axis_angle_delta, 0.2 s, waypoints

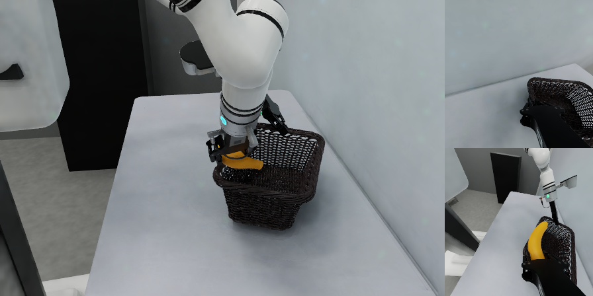R 373 -163 189, 4 62 -78, 99 10 13, 41. L 543 49 118, 49 -45 -75, -45 -86 23, 9. Camera 257 -764 539, 14 86 -48, 98 -17 -2

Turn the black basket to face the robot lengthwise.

right position: 0.1 0.2 0.0; rotation: 0.69 0.15 -0.70 0.1; gripper: 0.0
left position: -0.4 0.2 0.1; rotation: -0.21 0.11 0.97 1.2; gripper: 0.0
